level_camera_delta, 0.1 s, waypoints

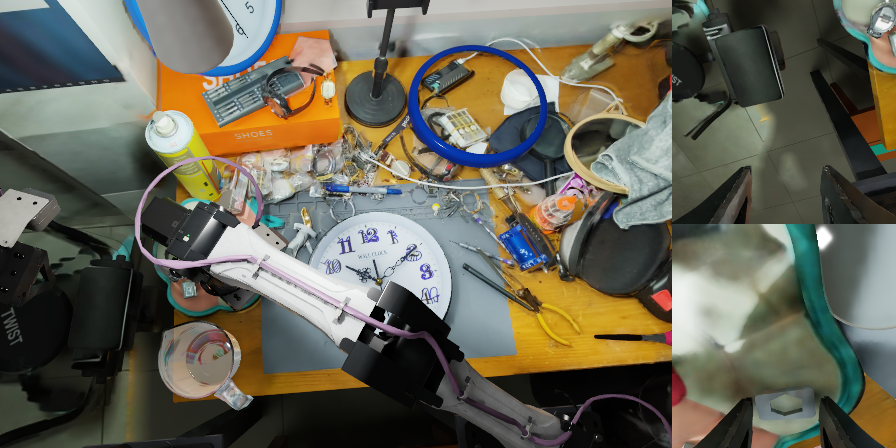R -161 736 106, -8 99 -11, 74 -2 -67, 33. L -386 572 94, 0 100 -1, 96 0 -27, 35. Camera 760, 0 96 28, 100 0 0

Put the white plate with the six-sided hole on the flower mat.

R500503500500500501503 L500500500500500500499
